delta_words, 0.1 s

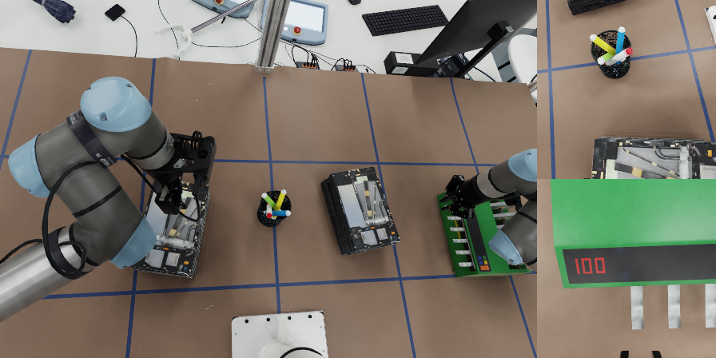R 707 866 302, 0 100 0, 2 0 -100, 24. L -63 690 246, 25 97 -3, -12 0 -99, 88. Camera 980, 16 92 37, 99 -17 0

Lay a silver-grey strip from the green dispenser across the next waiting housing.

R right 2 tipaway 0 open 1 L right 0
